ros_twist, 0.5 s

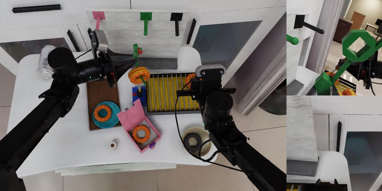R 486 -166 143, 96 5 -28, 5 -100 0, 16. L 487 43 222, 32 -95 -1, -89 -30 36, 18. Camera 158 12 761, 38 0 -93, 1 -100 0

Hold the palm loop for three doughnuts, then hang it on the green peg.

right_twist: {linear: {x: -0.052, y: -0.004, z: 0.082}, angular: {x: 0.02, y: -0.31, z: -0.02}}
right_gripper: {position: 0.000}
left_twist: {linear: {x: 0.000, y: 0.000, z: 0.000}, angular: {x: 0.00, y: 0.00, z: 0.00}}
left_gripper: {position: 0.000}
